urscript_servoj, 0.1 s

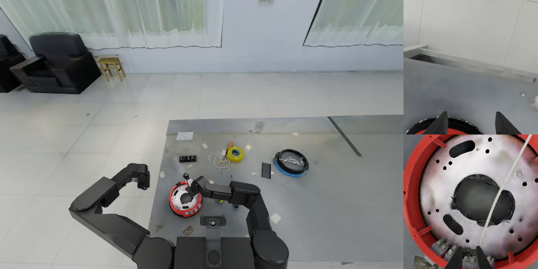R joints -58 5 76 -102 -64 -44 79, 364 128 149, 6 40 -92, 70 -67 -24, 11. L joints 101 -64 -116 87 -107 54 73, 392 416 188, -4 17 -98, 98 21 0, 39. Camera -91 21 1158, 69 3 -72, 2 -100 -2
servoj([-1.0051, 0.0861, 1.3217, -1.7726, -1.1215, -0.7689, 1.3776]) # right
rq_move(227) # right
servoj([1.7602, -1.1238, -2.0186, 1.5247, -1.8664, 0.9377, 1.2728]) # left
rq_move(155) # left

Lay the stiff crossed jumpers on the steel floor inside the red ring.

servoj([-1.0017, 0.0031, 1.3846, -1.7756, -1.2331, -0.7176, 1.3260]) # right
rq_move(239) # right
rq_move(152) # left
